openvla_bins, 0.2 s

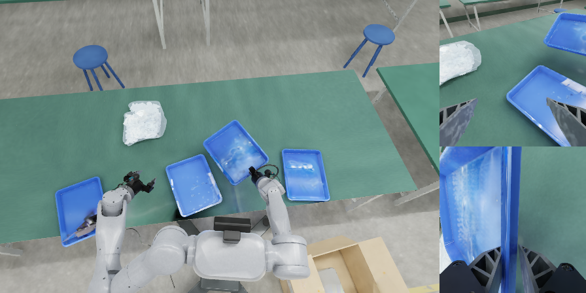R 169 140 1353, -27 -25 93, 53 77 36, 13. L -358 147 1240, 33 -39 86, 91 37 -18, 83. Camera 1406, 2 -48 -88

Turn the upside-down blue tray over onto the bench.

132 150 134 109 114 149 0 128 128 128 128 128 128 255
